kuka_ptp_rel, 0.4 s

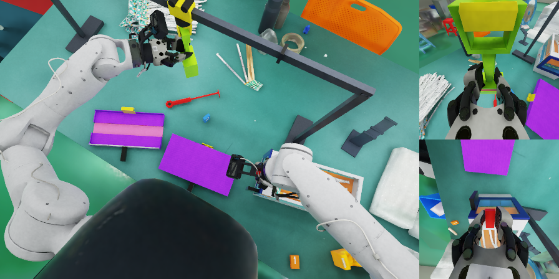R joints 25 -52 -24 -110 -5 -33 64, 349 -106 182, -4 12 -99, 97 26 -1, 23. L joints 60 -29 -72 -92 24 -32 -19, 548 287 313, 71 -66 -24, -68 -73 0, 20. Camera 198 -7 982, 20 12 -97, 52 -85 0

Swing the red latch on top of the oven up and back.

R: PTP_REL {A1 -2.24, A2 13.08, A3 3.52, A4 1.42, A5 -2.67, A6 -13.40, A7 -12.50}
R: GRIP(0.0)
L: PTP_REL {A1 -0.05, A2 0.16, A3 -0.15, A4 0.03, A5 -0.19, A6 0.04, A7 -0.07}
L: GRIP(0.0)
